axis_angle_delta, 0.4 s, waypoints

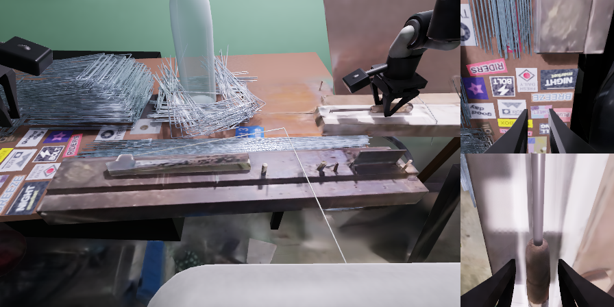R 528 -321 48, 1 -17 -99, 100 5 0, 39. L 352 402 155, 1 -1 -100, -100 -6 -1, 18. Base. Camera 64 59 369, 70 -1 -72, -1 -100 0

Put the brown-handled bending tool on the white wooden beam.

right position: -1.6 0.9 5.5; rotation: -0.23 -0.20 0.95 0.9; gripper: 4.0
left position: 0.0 0.0 0.0; gripper: 2.0
base: 0.0 0.0 0.0
